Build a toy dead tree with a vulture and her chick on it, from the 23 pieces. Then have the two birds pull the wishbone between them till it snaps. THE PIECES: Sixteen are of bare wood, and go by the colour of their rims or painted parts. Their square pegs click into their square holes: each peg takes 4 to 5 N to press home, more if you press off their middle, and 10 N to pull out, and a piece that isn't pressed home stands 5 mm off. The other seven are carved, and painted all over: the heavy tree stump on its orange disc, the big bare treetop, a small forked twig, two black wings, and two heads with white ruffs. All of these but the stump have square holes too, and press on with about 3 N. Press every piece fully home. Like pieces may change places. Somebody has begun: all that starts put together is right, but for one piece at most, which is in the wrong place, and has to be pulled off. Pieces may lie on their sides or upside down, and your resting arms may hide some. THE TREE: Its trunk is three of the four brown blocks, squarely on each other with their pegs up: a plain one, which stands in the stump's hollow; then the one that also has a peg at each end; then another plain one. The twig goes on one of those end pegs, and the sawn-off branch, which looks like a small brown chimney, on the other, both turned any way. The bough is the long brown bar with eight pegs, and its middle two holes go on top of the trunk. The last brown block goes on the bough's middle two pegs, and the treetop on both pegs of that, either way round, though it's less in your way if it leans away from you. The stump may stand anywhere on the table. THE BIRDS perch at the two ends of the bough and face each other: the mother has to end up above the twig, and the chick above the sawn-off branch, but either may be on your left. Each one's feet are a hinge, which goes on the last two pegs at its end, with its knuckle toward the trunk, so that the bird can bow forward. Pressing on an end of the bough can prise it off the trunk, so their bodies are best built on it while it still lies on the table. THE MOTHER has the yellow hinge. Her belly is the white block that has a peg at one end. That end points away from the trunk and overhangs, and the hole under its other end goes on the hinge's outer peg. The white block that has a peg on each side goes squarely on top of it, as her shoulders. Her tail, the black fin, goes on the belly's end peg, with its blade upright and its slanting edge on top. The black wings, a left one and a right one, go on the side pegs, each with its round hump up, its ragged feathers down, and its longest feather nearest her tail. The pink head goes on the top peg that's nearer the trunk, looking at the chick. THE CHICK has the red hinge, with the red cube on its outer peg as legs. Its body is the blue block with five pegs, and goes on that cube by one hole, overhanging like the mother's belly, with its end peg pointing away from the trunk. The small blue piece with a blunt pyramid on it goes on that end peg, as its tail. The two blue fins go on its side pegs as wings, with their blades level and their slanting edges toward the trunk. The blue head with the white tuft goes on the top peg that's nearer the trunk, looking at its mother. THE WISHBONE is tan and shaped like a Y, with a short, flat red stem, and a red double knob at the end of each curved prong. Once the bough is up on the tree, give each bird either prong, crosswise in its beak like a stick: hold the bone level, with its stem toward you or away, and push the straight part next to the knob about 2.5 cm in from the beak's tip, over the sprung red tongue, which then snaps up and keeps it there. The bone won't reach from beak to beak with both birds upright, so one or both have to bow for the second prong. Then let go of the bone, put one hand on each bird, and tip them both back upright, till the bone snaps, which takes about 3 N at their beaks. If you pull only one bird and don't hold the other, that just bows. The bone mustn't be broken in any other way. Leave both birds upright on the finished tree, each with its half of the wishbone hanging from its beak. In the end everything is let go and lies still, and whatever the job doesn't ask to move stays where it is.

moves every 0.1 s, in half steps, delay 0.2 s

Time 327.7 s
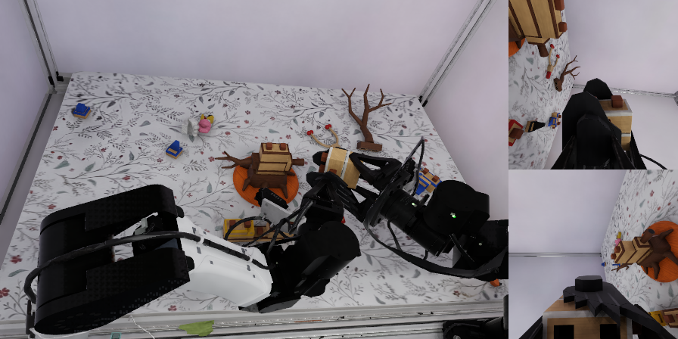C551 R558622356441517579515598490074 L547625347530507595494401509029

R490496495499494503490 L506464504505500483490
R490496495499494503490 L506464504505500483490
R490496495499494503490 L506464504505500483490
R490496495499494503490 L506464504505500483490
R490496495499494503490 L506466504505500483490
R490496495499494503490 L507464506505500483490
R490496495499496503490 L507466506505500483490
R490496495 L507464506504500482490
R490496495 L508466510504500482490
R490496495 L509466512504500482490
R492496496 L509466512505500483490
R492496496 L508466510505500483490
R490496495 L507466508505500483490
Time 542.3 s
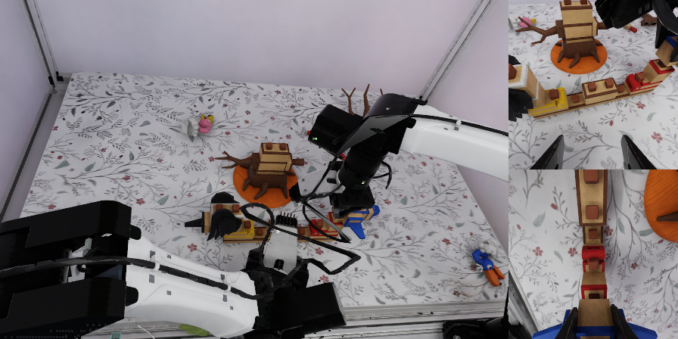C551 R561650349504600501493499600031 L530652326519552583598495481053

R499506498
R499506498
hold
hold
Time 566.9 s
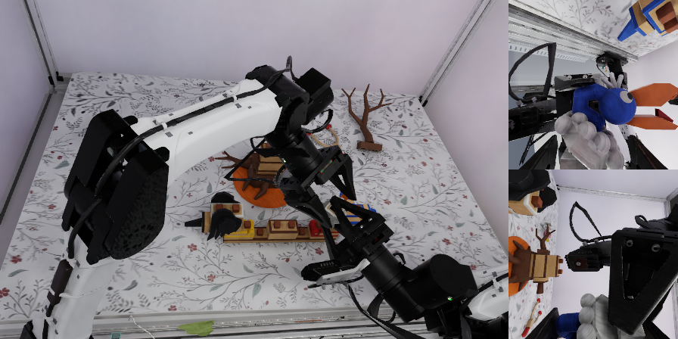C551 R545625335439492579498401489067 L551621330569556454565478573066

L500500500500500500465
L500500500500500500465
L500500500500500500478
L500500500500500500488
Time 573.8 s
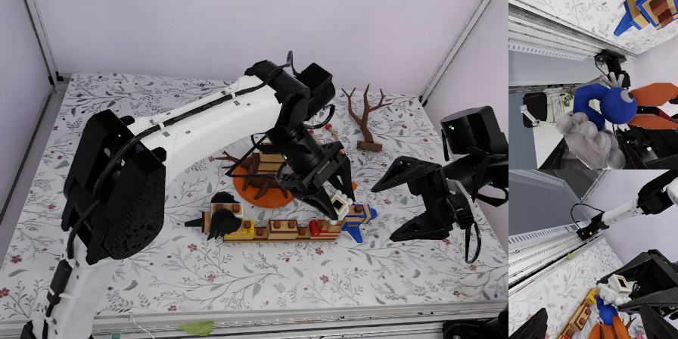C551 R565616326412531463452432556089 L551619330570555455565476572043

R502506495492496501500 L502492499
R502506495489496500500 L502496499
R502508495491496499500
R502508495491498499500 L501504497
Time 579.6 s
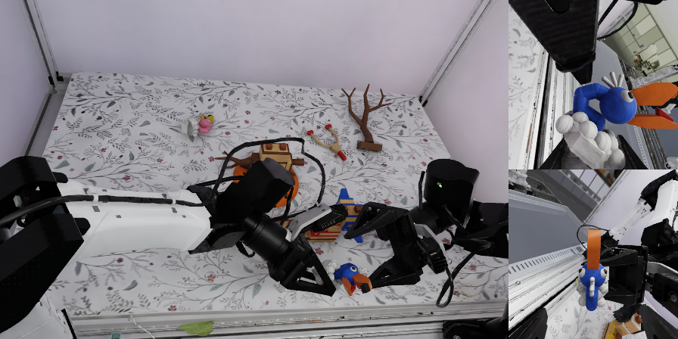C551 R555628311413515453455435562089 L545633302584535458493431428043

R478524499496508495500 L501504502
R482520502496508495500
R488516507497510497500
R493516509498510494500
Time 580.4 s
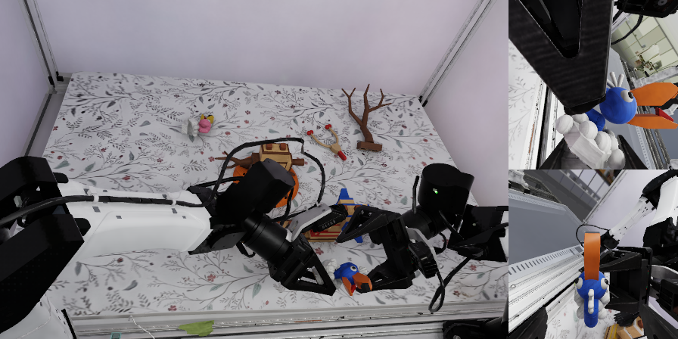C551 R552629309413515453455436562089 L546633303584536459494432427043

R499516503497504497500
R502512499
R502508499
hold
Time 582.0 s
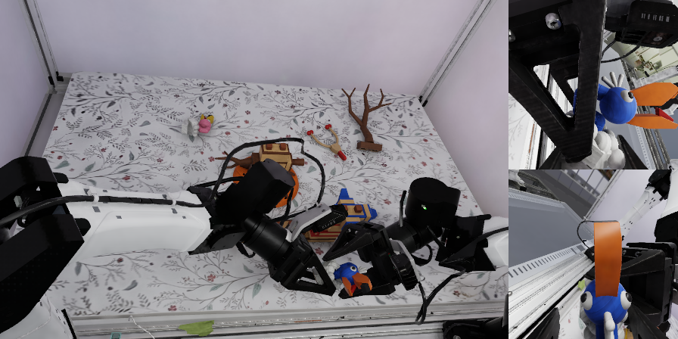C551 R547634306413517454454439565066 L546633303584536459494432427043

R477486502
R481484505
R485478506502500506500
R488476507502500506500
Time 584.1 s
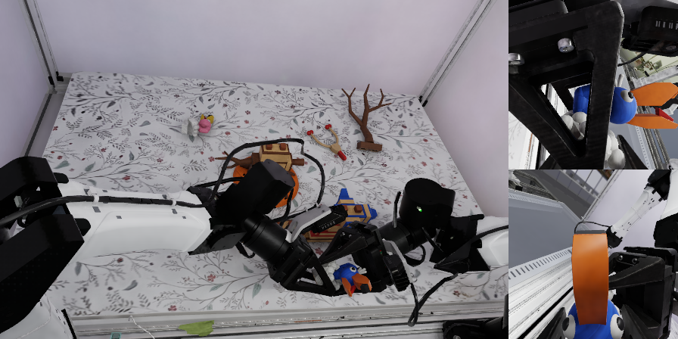C551 R543633305412517455455439565048 L546634303584536459494432427043

R500498500501500502489
R500498500501500502489
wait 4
L501498502499500498523
L500498500499500498523
L500498500499500498519
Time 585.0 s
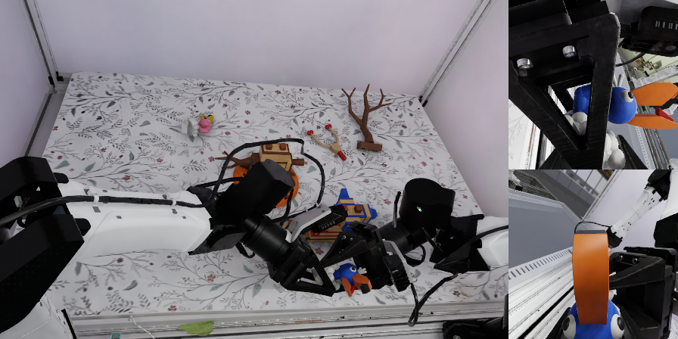C551 R543633305412516455455439565042 L546634303584536459494432427045

hold
R502506499 L488496507
R502506499 L478494515
R502506499 L458484524501500502500
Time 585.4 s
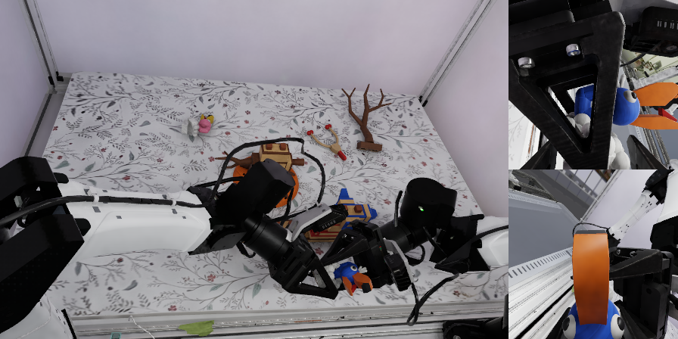C551 R543632305412515455456437564042 L546633303584535459493432427065

R502506499 L441474532
R502506499 L439452537505496502500
R503506497 L445434541510492503500
R503506497 L460434536510492503500
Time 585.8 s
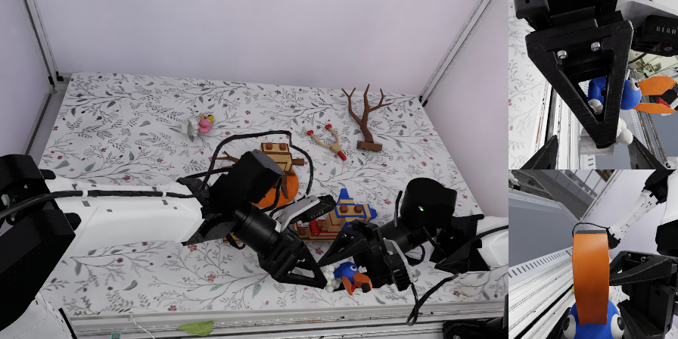C551 R543632306412515455456437564042 L541632307585536461496431428065

R504506501499498496490 L459440539511488507500
R505506502500496494490 L453450545510482511500
R506504504500496494490 L456464544509482512500
R511498507504492492490 L450490550512478515500
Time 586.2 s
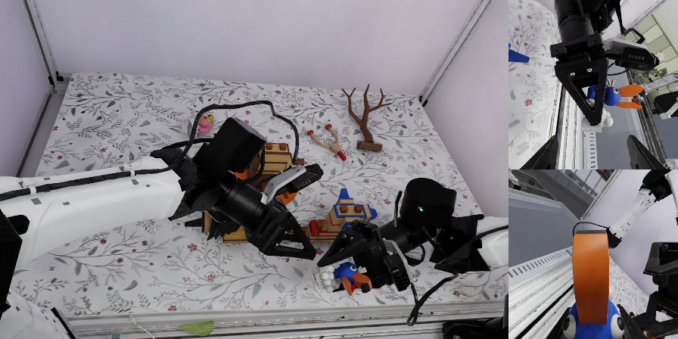C551 R543633305412516455456438565042 L535622314587537467500434425065

R515486512505490492490 L445518554514476516500
R510478511505490496490 L456526542512480515500
R519464510505486496490 L460532536512482515500
R529462504502480493490 L465538526509486514500
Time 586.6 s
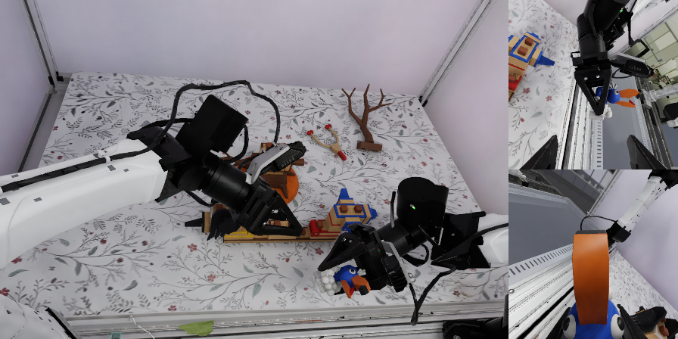C551 R545636306414522454450442564042 L528620322588542478511437423065

R541452502498478490490 L470534517507490512500
R548440497493478488490 L477524513506492511500
R551432481486482480490 L485512506505496507500
R552426473477486472490 L490510502505498507500
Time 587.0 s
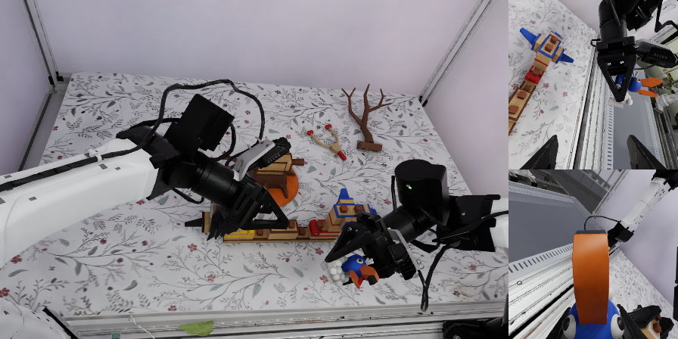C551 R548632308418527450444443560042 L525623326588545485518439423065

R546424462474494463490 L489510500504498505500
R541428460472502457490 L489508500504498505500
R534436458472512453490 L489508500502498506500
R528446460473518448490 L492504501
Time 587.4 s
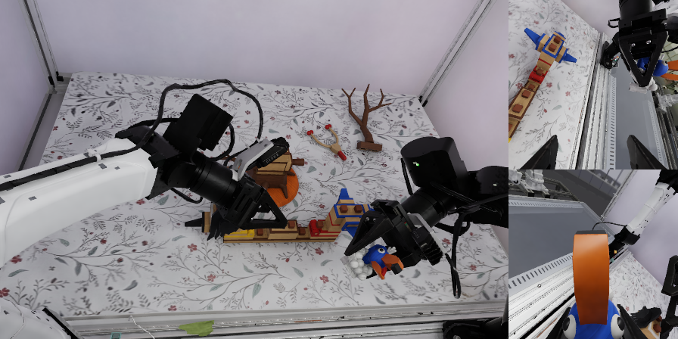C551 R553621306423533445436453561042 L524624327587546486519440422065

R521450471476528447490 L496504501
R516446486481534447490
R513436512490542450490
R513426529499548456490
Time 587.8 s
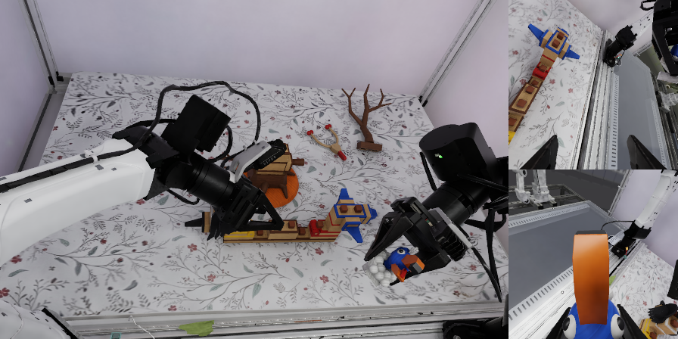C551 R556613301428544446432472568042 L523625327586549487521441422065

R514426550508546463490
R514438563512544468490
R513456565511538472490
R515464575515534477490
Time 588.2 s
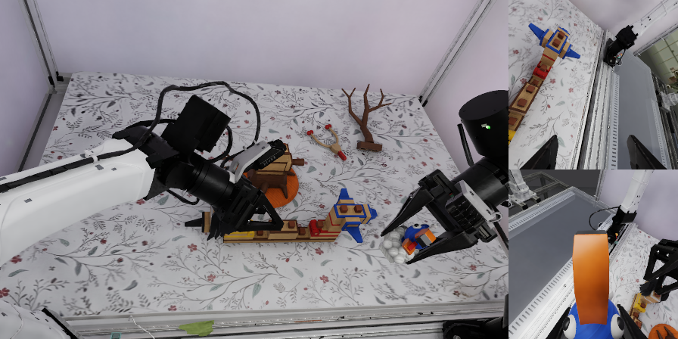C551 R557599304426556462443479580042 L523625327586549487521442422065

R519460582521530482490
R518452585524528485490
R522454588529524485490
R526462588531522485490
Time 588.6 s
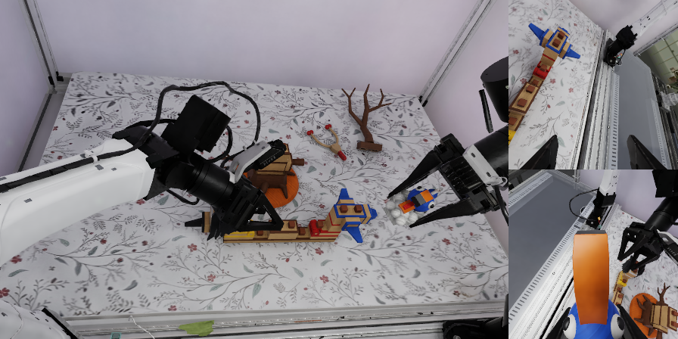C551 R557592314427565479454477586042 L523625327586549487521442422065

R529468590531520485490
R533484595527522480490
R533496596523522475490
R533506590518522474490
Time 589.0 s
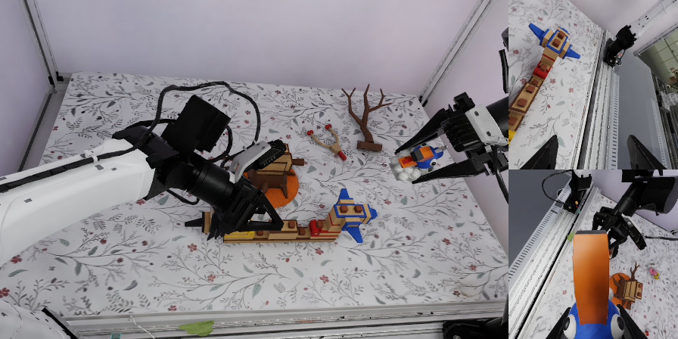C551 R559585327429570496463467587042 L523625327586549487521442422065

R528532581510522469490
R522552573501524468490
R518550560498522471490
R510560550490524474490
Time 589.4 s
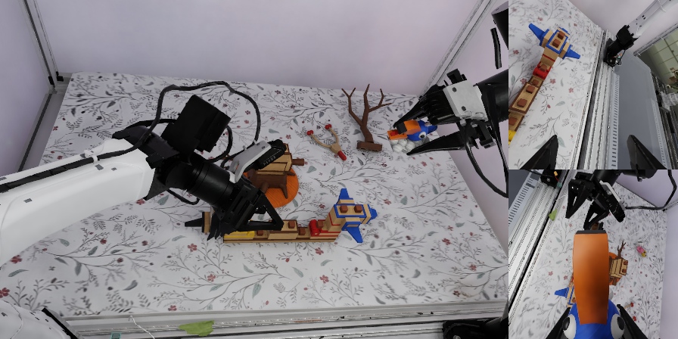C551 R562587340439579508468465588042 L523625327586549487521442422065

R504566541487526477490
R503560531487526481490
R501576525482526479490
R494584525479528478490
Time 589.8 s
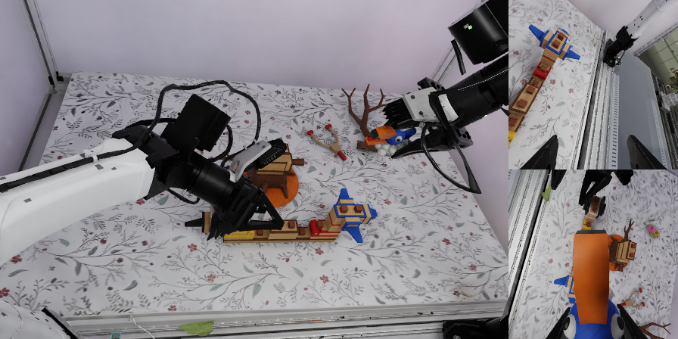C551 R563597346451587509471474592042 L523625327586549487521442422065

R492586524480526480490
R490590521480526480490
R493590515482526481490
R492590514485526482490
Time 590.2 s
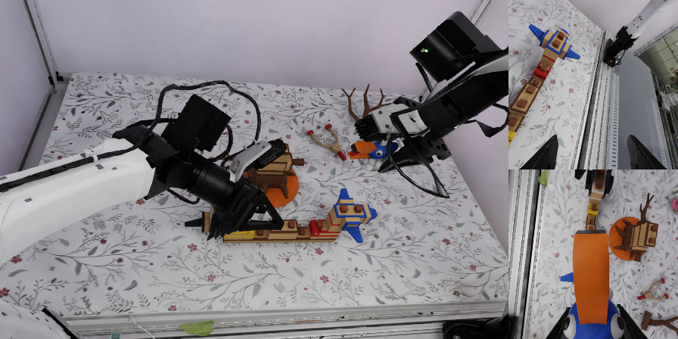C551 R563609348463593504478487597042 L523625327586549487521442422065

R493592511488522485490
R493586511491518488490
R493576511495516491490
R490554512498512494490
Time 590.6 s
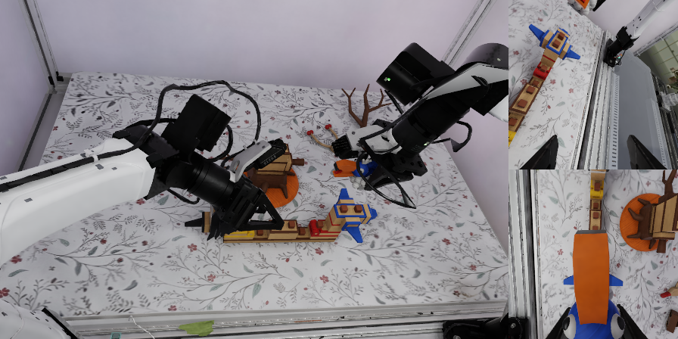C551 R564623348473596499487498599042 L523625327586549487521442422065

R490544512499510498490
R491538510502506499490
R496538506
R496530506
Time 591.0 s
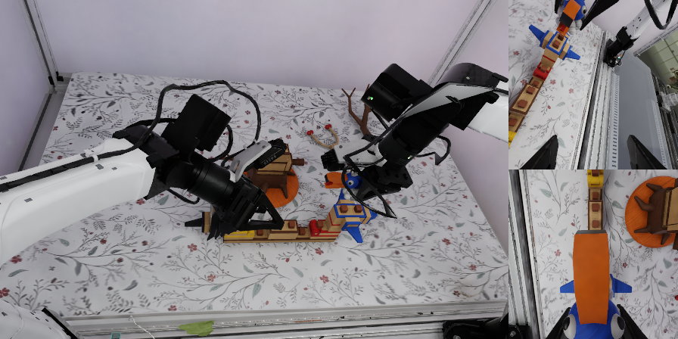C551 R563632348476597498492500600042 L523625327586549487521442421065

R496518506
R494510507
R496510506
R498508505
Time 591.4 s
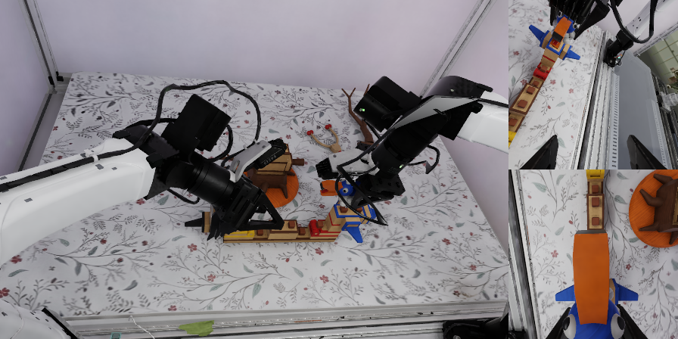C551 R563637349478597497492501600042 L523625327586549487521442421065

R499506503
R499502503
R499500503
R499498503
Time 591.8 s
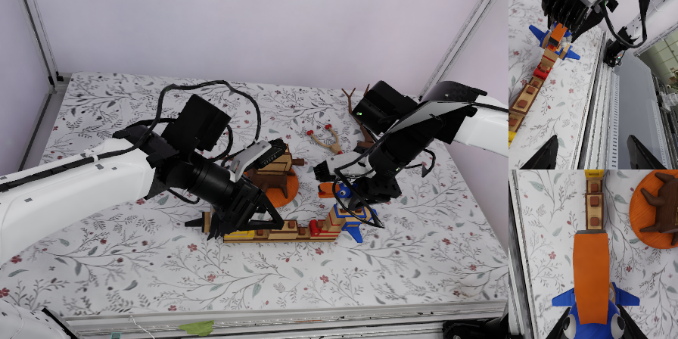C551 R563640349477597497492501600042 L523625327586549487521442421065

R501498502
hold
R503496501
R501494502
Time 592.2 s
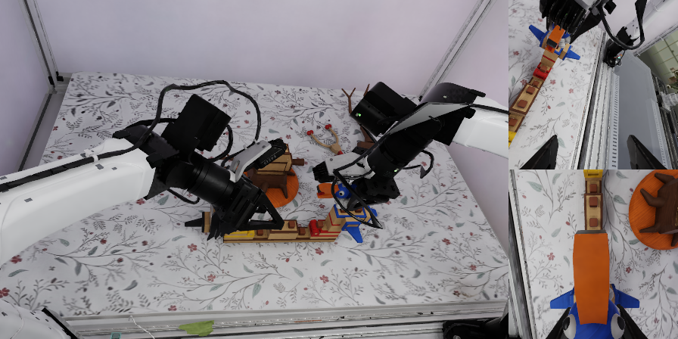C551 R563640349477597498492501600042 L523625327586549487521442421065

R501492502
R500492500
R500494500
R500494500
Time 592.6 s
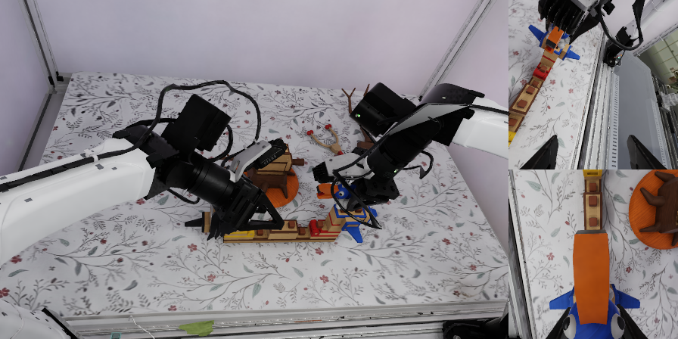C551 R563641349477597498493500600042 L523625327587548487521442421065

R500494500
R502496499
hold
hold
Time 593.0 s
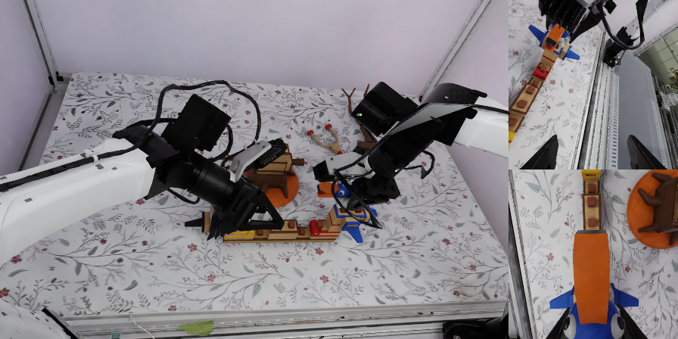C551 R563640349477597499494500600042 L523625327587548487521442421065

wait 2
R497500497501496504490
R493500494502492506490
R486496490506486511490
R478492487509478518490
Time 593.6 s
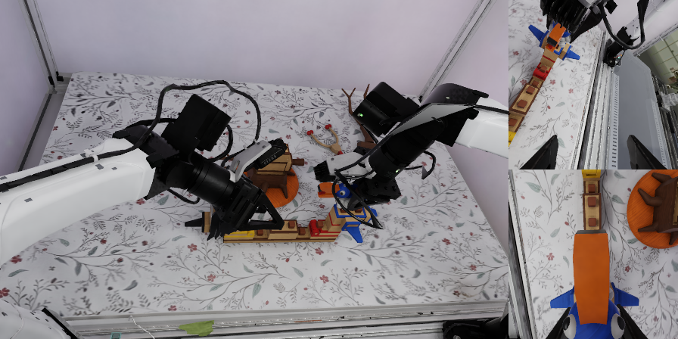C551 R563640349476597499494499600042 L523625327587548487521442421065

R471488479513468525490
R465486474515462531490
R457482471519458534490
R454480472519456535490
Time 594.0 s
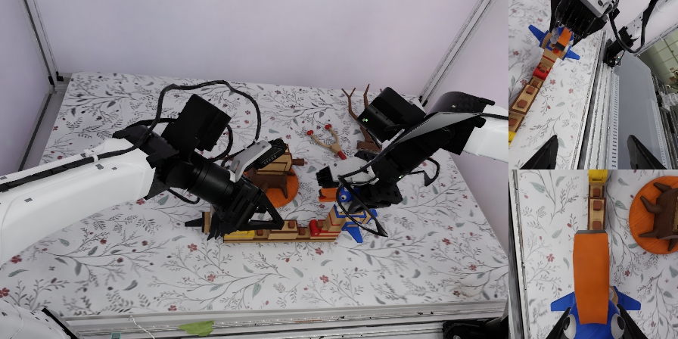C551 R563640347472596501487495599042 L523625327587548487521442421065

R453480470519454535490
R453480470522454537490
R456478472522454537490 L511500500499502496500
R457476469524454536490 L524502502495506493500
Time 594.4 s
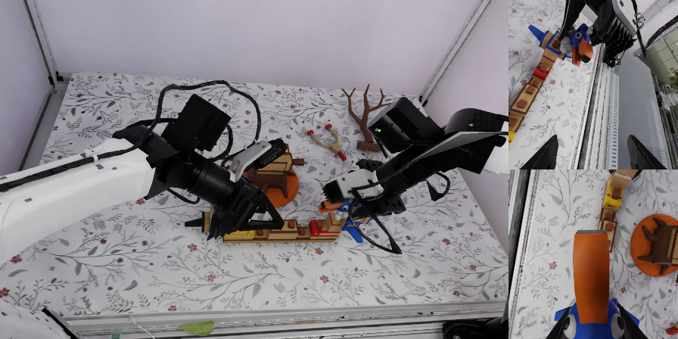C551 R559639342459591503471484594042 L523625327587548487521442421065

R457472469525454538490 L547504506493512488500
R460474466526454537490 L563504509490516484500
R462474467525456533490 L572504505491520480500
R464474473522462532490 L566500501491518480500
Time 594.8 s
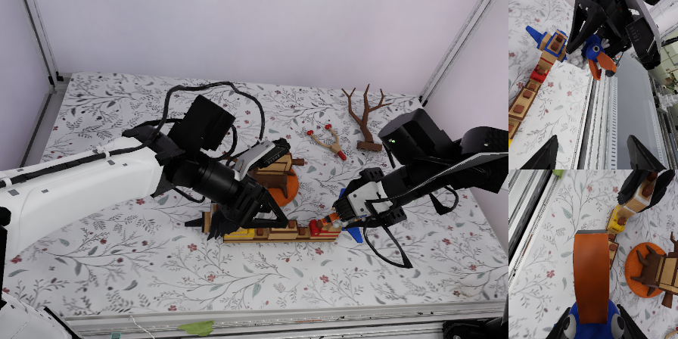C551 R557638337447584504457469585042 L526626328587546484518439423065

R466476478519466529490 L557496498493516481500
R472482482515472522490 L544492497496512484500
R474482482514474520490 L537490495498510488500
R476482481511476519490 L531492493499506492500
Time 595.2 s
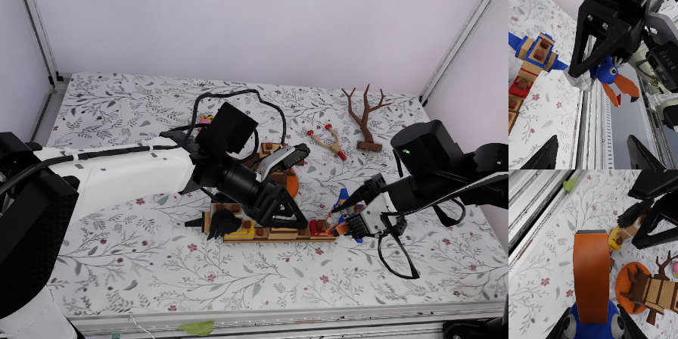C551 R555636333437578503450456575042 L536629329589539474507433426065

R479486482511478517490 L527496492500506494500
R481484483511480517490 L524500491501504496500
R479484484511480517490 L523502492
R480486482511480517490 L515502494
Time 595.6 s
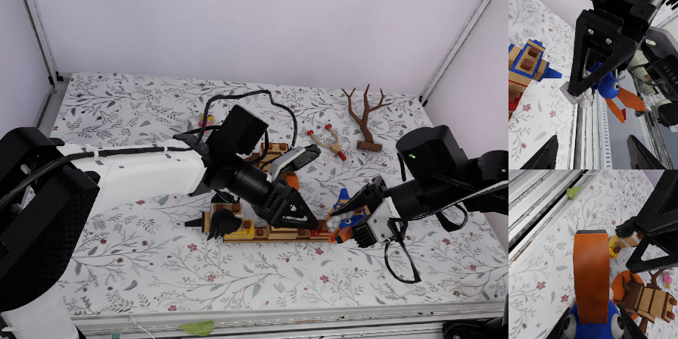C551 R554635331433574502447450568042 L540628329589535471502432426065

R482484479511478519490 L511500496
R481486483508480516490 L506502498
R483486487507484512490 L504502499
R482486492504488511490 L504504499
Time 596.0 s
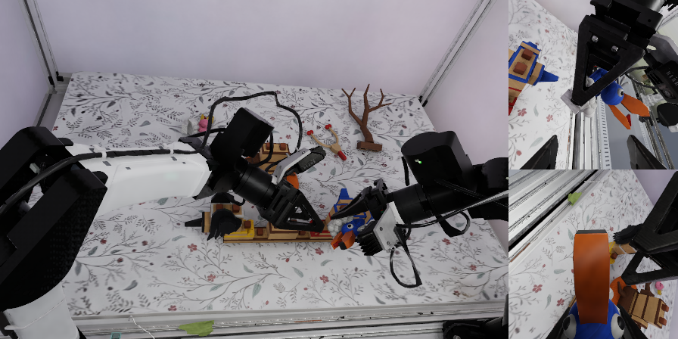C551 R553635329429571502446444563042 L542628328589534470501432426065

R483490494503490508490 L503504497
R485492495501490508490 L501504497
R485492495500492506490
R488494496500492506490
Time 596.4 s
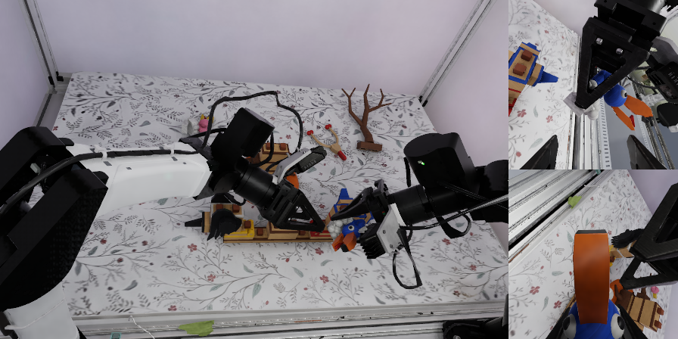C551 R553634329428569501445442560042 L542628328589533470500432426065

R490496497499496504490
R493500498
R496502501
R498506501
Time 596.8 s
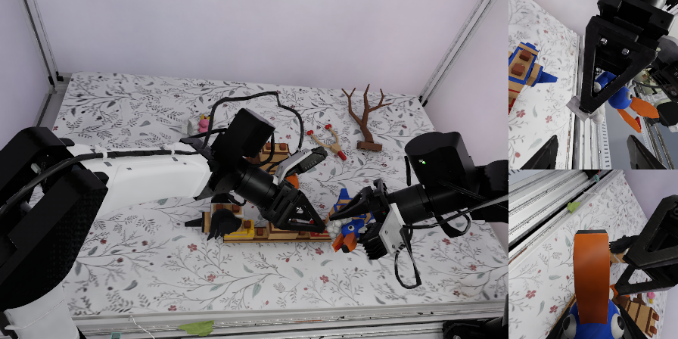C551 R551632328425566499446440558042 L543628328589533470500432426065

R501506502
hold
hold
hold
